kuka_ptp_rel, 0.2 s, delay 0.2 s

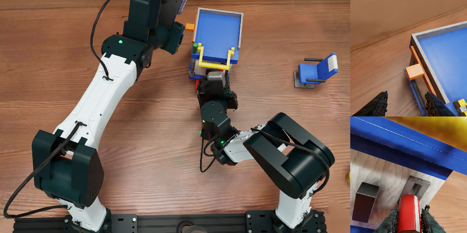R joints 39 112 35 67 52 -14, 403 -100 126, 96 -24 -12, -18 -91 37, 17. L joints -20 106 92 -24 12 4, 486 31 253, 66 -47 -59, -53 -84 7, 31. Camera 18 46 899, 33 -1 -95, -3 -100 0

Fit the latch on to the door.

R: GRIP(2.4)
L: PTP_REL {A1 4.05, A2 0.72, A3 -5.18, A4 4.60, A5 10.40, A6 6.18}
L: GRIP(33.4)
